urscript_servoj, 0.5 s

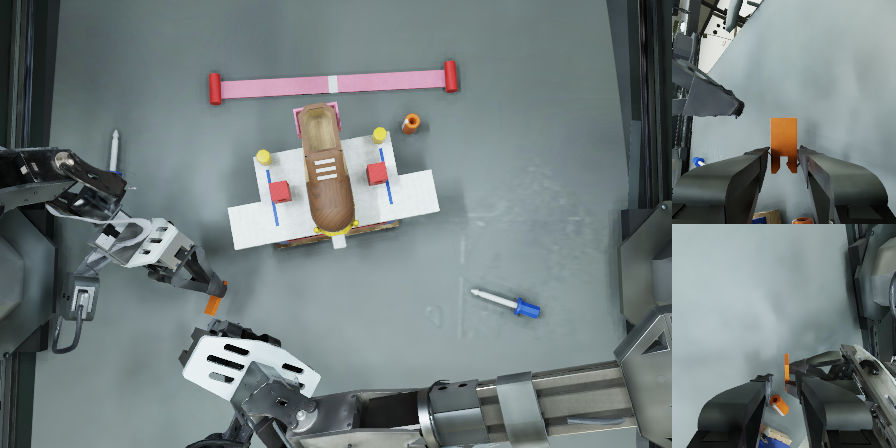R joints 13 33 -13 -34 45 -27, -57 130 92, 27 53 -80, 39 70 60, 18. L joints 32 5 60 -86 54 -144, -9 154 54, -59 -60 -54, 7 63 -77, 20. Camera 24 -4 714, 7 0 -100, 0 -100 -1
servoj([0.2322, 0.5810, -0.2305, -0.5995, 0.7880, -0.4769]) # right
rq_move(181) # right
servoj([0.5636, 0.0860, 1.0477, -1.4985, 0.9486, -2.5201]) # left
rq_move(173) # left

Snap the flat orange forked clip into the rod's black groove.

servoj([0.1969, 0.7030, -0.3278, -0.5943, 0.7869, -0.5118]) # right
rq_move(184) # right
servoj([0.5664, 0.1014, 1.0598, -1.5039, 0.9522, -2.5301]) # left
rq_move(255) # left
